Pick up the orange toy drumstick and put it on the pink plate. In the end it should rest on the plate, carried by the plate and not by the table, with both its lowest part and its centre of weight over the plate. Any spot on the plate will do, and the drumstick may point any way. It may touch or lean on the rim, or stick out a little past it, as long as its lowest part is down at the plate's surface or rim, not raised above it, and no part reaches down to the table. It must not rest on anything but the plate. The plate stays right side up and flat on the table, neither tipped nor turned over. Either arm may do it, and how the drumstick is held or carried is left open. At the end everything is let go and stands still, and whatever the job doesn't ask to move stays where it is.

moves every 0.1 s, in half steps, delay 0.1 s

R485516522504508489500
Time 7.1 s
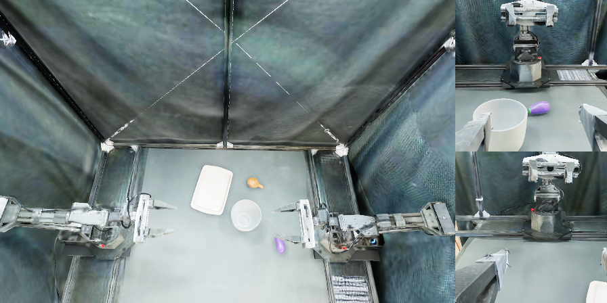C563 R541709290400496499499500600066 L461712295600499498498494400066

R468530543506516479500
R472518538505514483500
R472514543503514482500
R469520550504516478500
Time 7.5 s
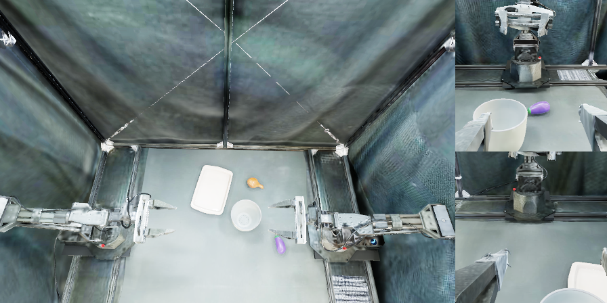C563 R537714296400507506506497600066 L461712295600499498498494400066

R470518548506514481500
R472520553504514478500
R474524559504516474500
R478518554504514478500
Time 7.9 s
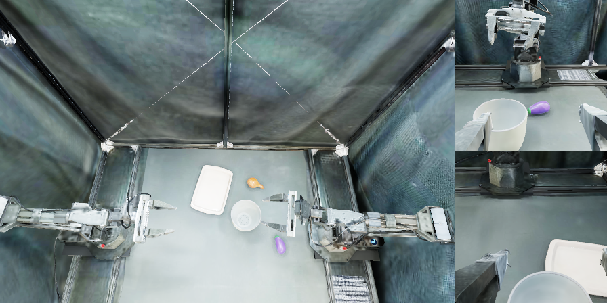C563 R532720305404522515514492599066 L461712295600499498498494400066

R481522557503514477500
R484524561502514475500
R487518555503512477500
R491520559501512477500
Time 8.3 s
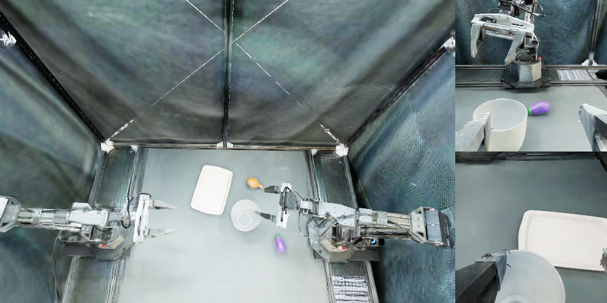C563 R530727315411538524521488597066 L461712295600499498498494400066

R493526562498512473500
R497522557496512477500
R500522558494512478500
R504528560493510474500
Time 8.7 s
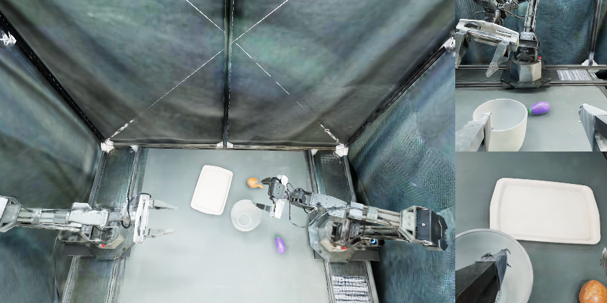C563 R530734325421553529525485596066 L461712295600499498498494400066

R504522555494510478500
R510522556492510477500
R514526557491508475500
R513522553491508479500
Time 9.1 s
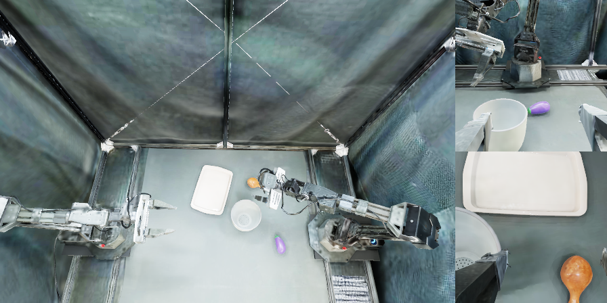C563 R532742334433568530527484595066 L461712295600499498498494400066

R519524555487508480500
R522528554484508476500
R521520549487508480500
R524524548484506481500
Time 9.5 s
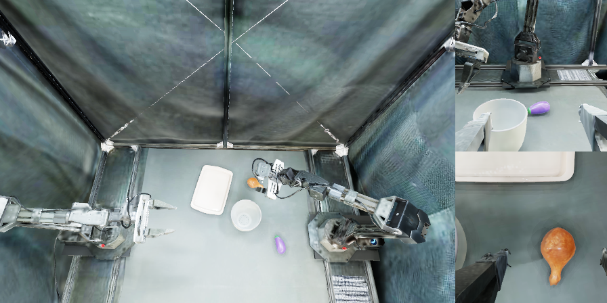C563 R537749344447581526529489595066 L461712295600499498498494400066

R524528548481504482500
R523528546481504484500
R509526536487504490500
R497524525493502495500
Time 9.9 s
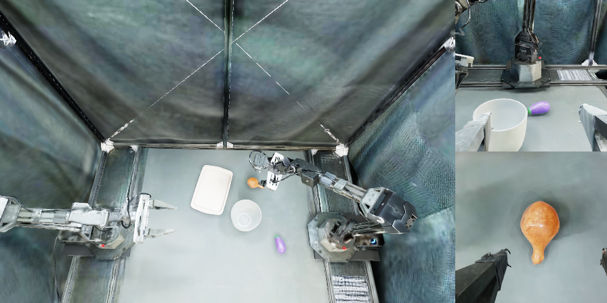C563 R542756350458589518530495595066 L461712295600499498498494400066

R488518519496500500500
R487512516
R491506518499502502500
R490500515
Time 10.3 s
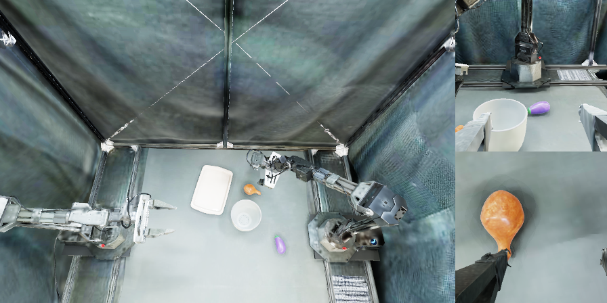C563 R542764353462592513530499596066 L461712295600499498498494400066

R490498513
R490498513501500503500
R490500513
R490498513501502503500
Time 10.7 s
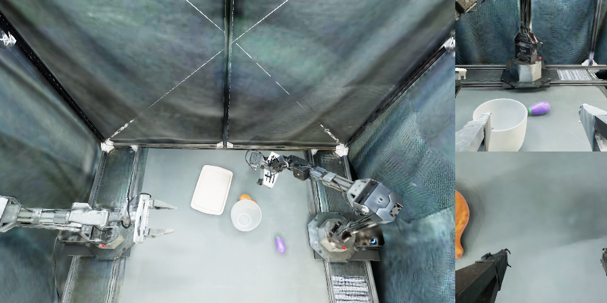C563 R542767354463592511530500596066 L461712295600499498498494400066

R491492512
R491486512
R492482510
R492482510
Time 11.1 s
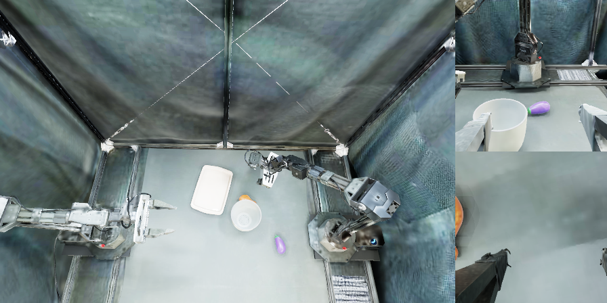C563 R541768355463592511530501595066 L461712295600499498498494400066

R492482510
R492482510
R492482510
R491484507
R493484508
R493482508
R492482510
R492482510
R491482507
R493482508
R492482510
R491482507
R491482507
R493482508
R492482510
R489486485501490509495
R489490459499478514495
R490494438497470518492
R493492432498472521494
R494488450500482517500
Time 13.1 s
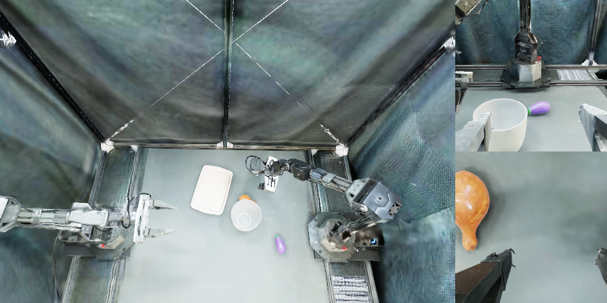C563 R541770349458591504517503598059 L461712295600499498498494400066

R492488456499484514493
R493488458499484513494
R492488460499484513500
R491488464498486510500
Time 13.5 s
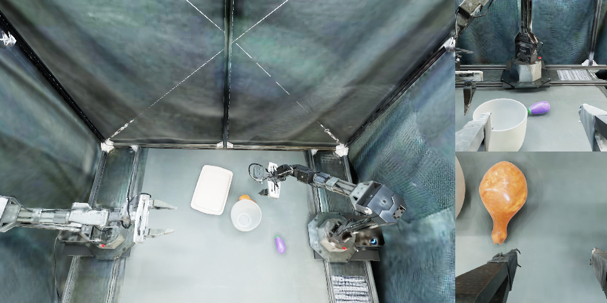C563 R540771341451587497504506600051 L461712295600499498498494400066

R493488475499492508500
R493488475500492506494
R493486475501492507494
R493488475501490507500
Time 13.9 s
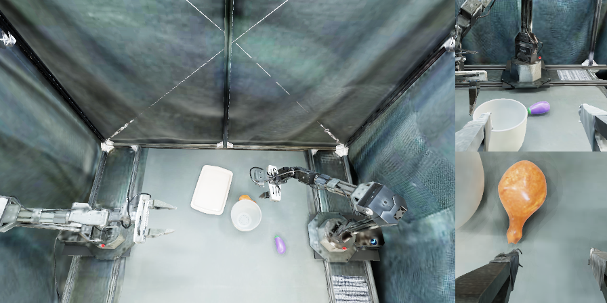C563 R540771337449586493499507600047 L461712295600499498498494400066

R493488475499490508500
R493488475499492508500
R494488478500492506500
R493486484500494504500
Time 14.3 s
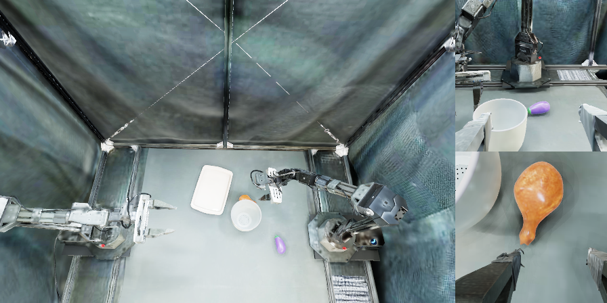C563 R540771334447584490494508600045 L461712295600499498498494400066

R494486487
R494486489
R495486491
R493486491
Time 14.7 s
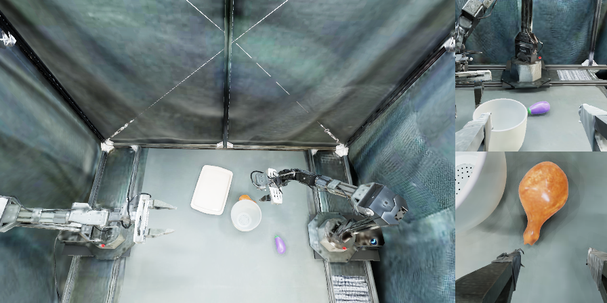C563 R540772334447584489493508599045 L461712295600499498498494400066

R495486491
R495486491
R495486491
R495486491
R495486491
R495486491
R495486491
R494490493
R496496494
R496496499
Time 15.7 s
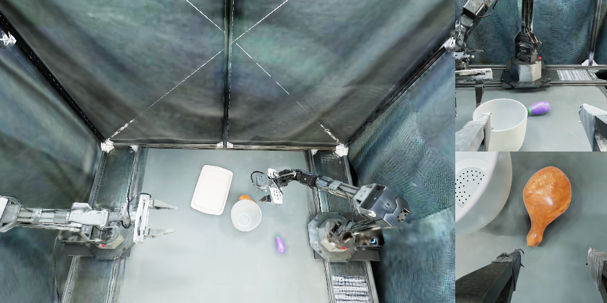C563 R539770333446584489492507599045 L461712295600499498498494400066

R498498499
hold
R497522492504506501500
R495542485506510500500
R494546483504510500500
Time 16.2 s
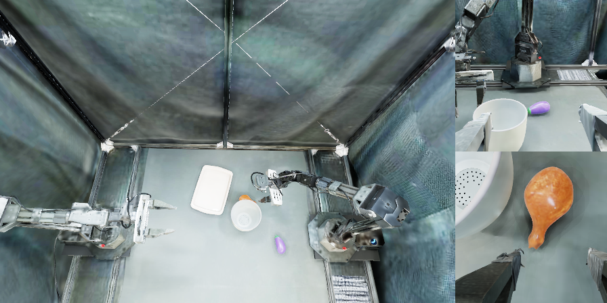C563 R539772332445583491493506600045 L461712295600499498498494400066

R489544489
R487540495
R486536497
R488530497
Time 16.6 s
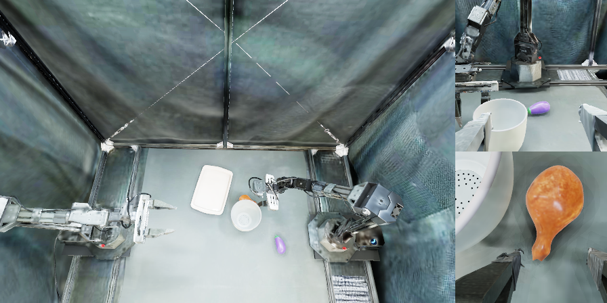C563 R537778330445583494496504600045 L461712295600499498498494400066

R490522498
R490520498
R489518500
R487518499
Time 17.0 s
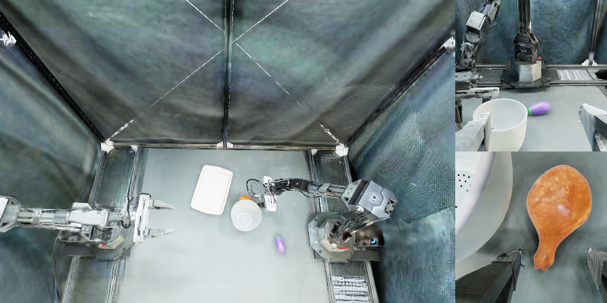C563 R535781330445583494497505600045 L461712295600499498498494400066

R487516501
R488512504
R490506504
R491502505
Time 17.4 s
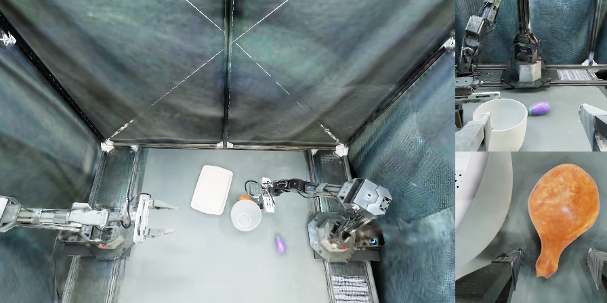C563 R534784329446584494497505600045 L461712295600499498498494400066

R491500505
R494500504
R494500504
R494500504
R494500504
R494500504
R494500504
R494500504
R494500504
R494500504
R494500504
R494500504502500501460
R495502502502500501460
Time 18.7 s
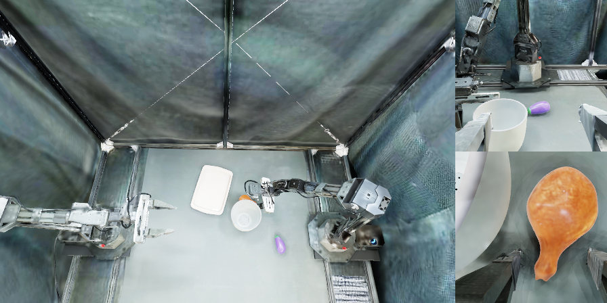C563 R534784329445584494497505600038 L461712295600499498498494400066

R497500503500500500470
R497502501500498500486
R497500501500500500487
R498500499500500500487
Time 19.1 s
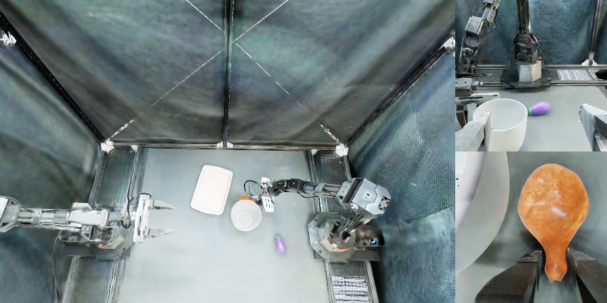C563 R534784330445584494496504600014 L461712295600499498498494400066

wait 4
R500484515
R500468528
R484446550499508502490
R472430571501514503490
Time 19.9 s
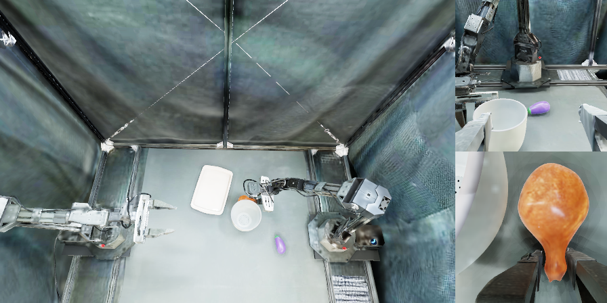C563 R533782331446584493496506600013 L461712295600499498498494400066

R453434569504516501490
R444444559506518502490
R439454549504516501490
R428470534502516501490
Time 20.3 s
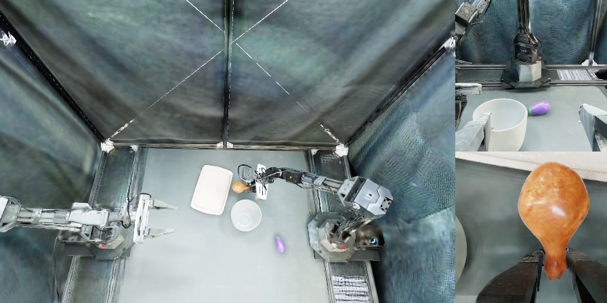C563 R525772342445584499508506600013 L461712295600499498498494400066

R423478525502516501490
R418482521504516501490
R416490516504514501490
R418496512504514501490
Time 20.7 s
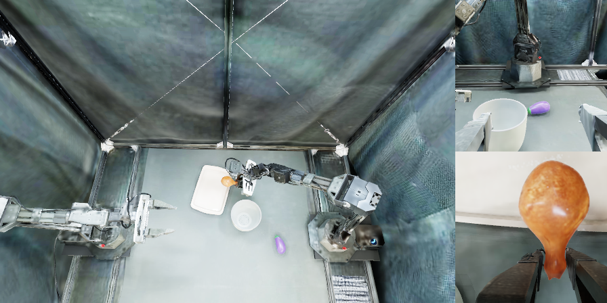C563 R512769346446584505519507598013 L461712295600499498498494400066

R423498510504512501490
R443496507504508501490
R455504504504506501490
R464510505503504503490
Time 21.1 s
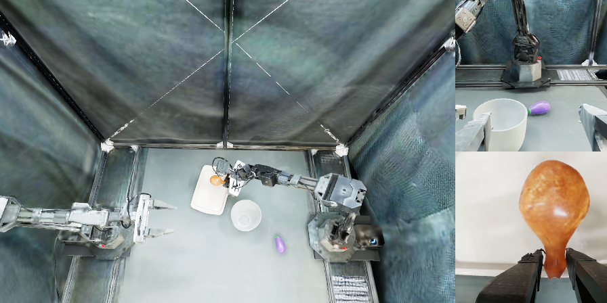C563 R501770346447584508526506596013 L461712295600499498498494400066

R467512502
R471508503503504503490
R474502505503504503490
R477498504
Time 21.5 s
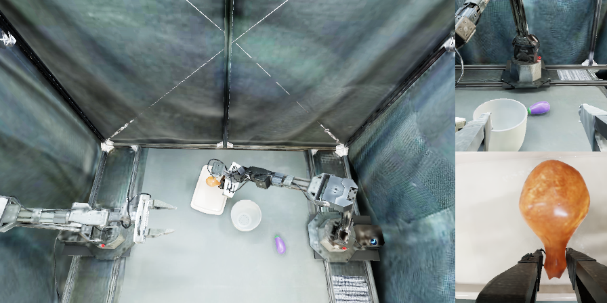C563 R496774346447584510527506596013 L461712295600499498498494400066

R480498503
R481498503
R479498504503504503490
R481498503
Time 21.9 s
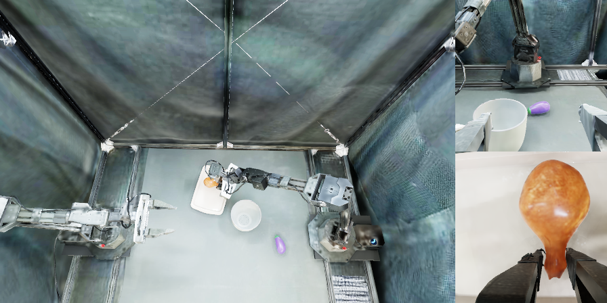C563 R494776346448585510528506596013 L461712295600499498498494400066

R486494503
R490490504
R491488505
R491486505
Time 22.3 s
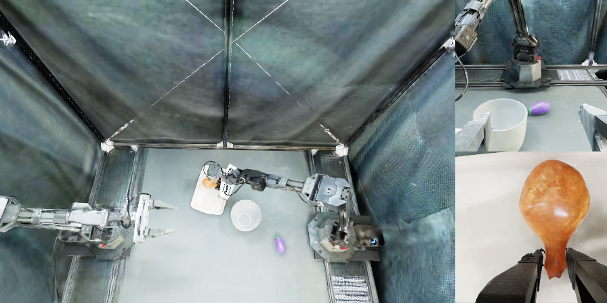C563 R493777345448585511529505596013 L461712295600499498498494400066

R493488506
R491488505
R491486505
R494486504
R494486504
R494486504
R494486504
R494486504
R494486504
R495490502
R495490502
R495490502
R497490503
R497490501
R497490503
R497490503
R497490503
R497490503
R497490501
R497492501
R497492501
R497492501
R503504503
R507514505
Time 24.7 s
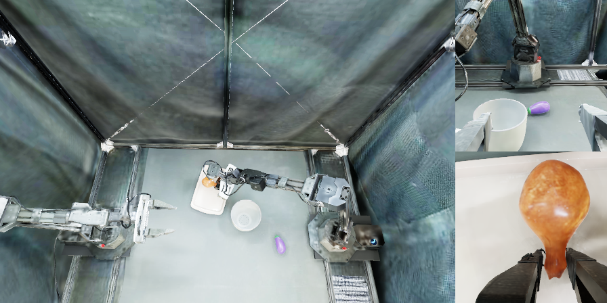C563 R492777346447584512529505596013 L461712295600499498498494400066

R511526504
R517536507
R517538505
R517536505
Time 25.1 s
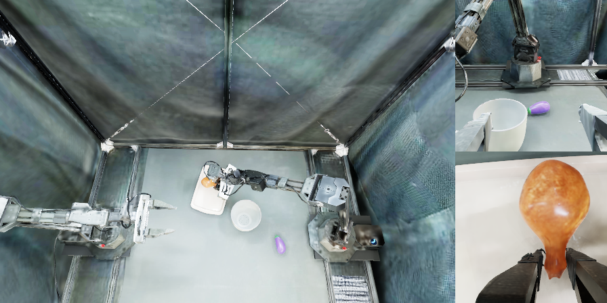C563 R492778346445582512528505596013 L461712295600499498498494400066

R517528505497502497540
R517524507497502497540
R517520507498502495540
R517520507500502496525
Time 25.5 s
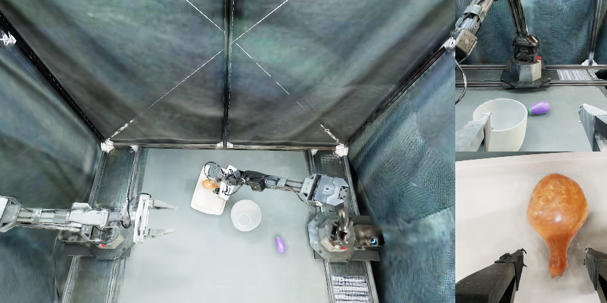C563 R492779346444582512528505596049 L461712295600499498498494400066

R515518506500500496511
R516520504
R516520504
R514518503
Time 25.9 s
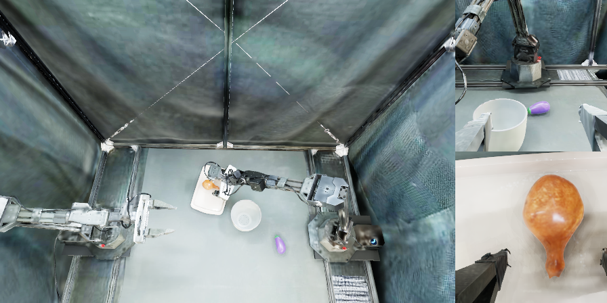C563 R492779346444582512528505596066 L461712295600499498498494400066

R516520504
R525494503
R532468500
R543426500
R549396500
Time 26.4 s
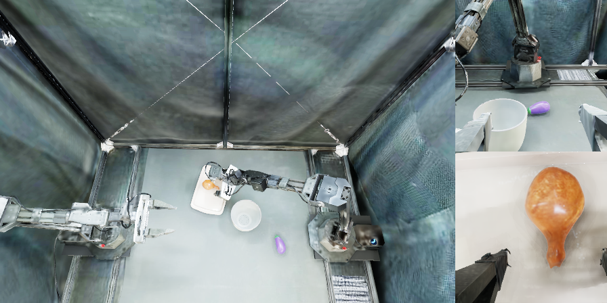C563 R493778345446583511527505596066 L461712295600499498498494400066

R548400500
R545416501
R532454502
R522484504
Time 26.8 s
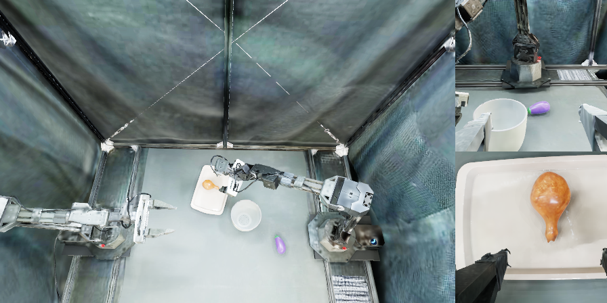C563 R499760344445583511527505596066 L461712295600499498498494400066

R516502504
R515506506
R514504508
R512504507
R513504505
R512504507
R512504507
R512504507
R512504507
R512504507
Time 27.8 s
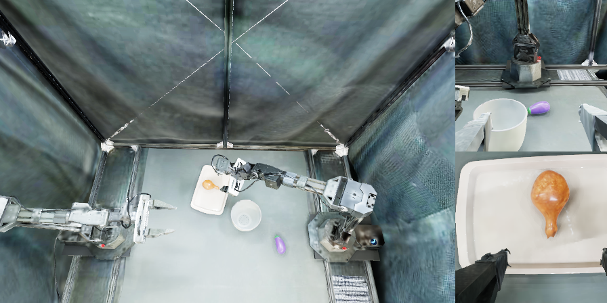C563 R501758344445583511527505596066 L461712295600499498498494400066

R509504504
R506502502
hold
hold
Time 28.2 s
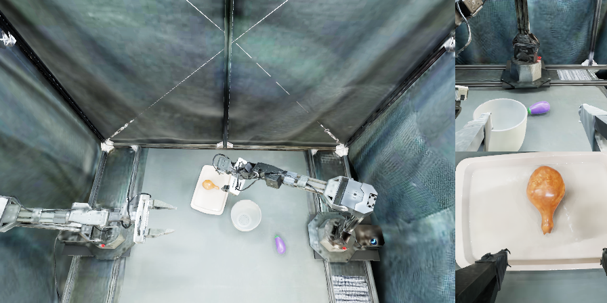C563 R502758345446583512528505596066 L461712295600499498498494400066

hold
hold
hold
hold
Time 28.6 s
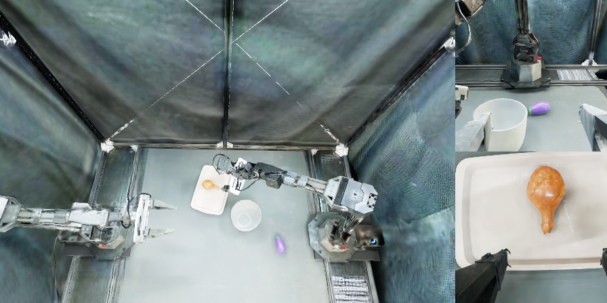C563 R502758344446583512528505596066 L461712295600499498498494400066

hold
hold
hold
hold
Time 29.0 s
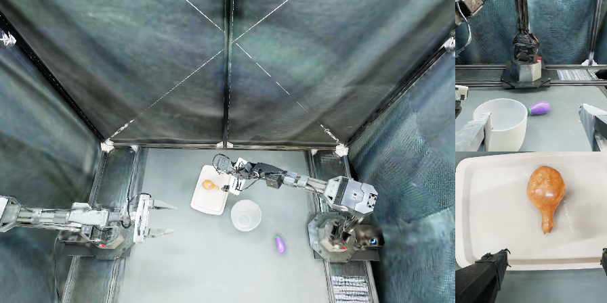C563 R502758344446583512528505596066 L461712295600499498498494400066

hold
hold
hold
hold
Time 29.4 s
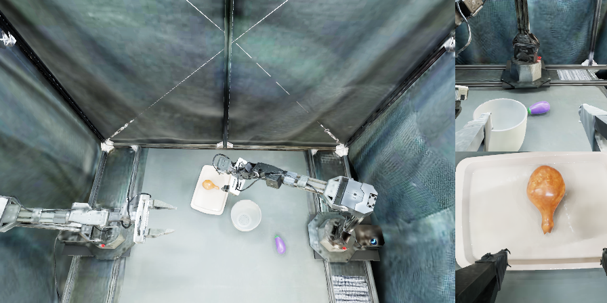C563 R502758344446583512528505596066 L461712295600499498498494400066

done
